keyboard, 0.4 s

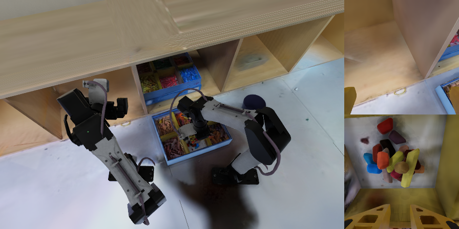R 120 802 351, 13 99 3, -30 1 96, 18. L -239 553 376, 0 55 84, 100 2 -1, 94. Camera 872, -1 87 50, 100 2 0

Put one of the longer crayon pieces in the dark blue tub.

R> a9 f6 w2 k7 e1 j11 z4
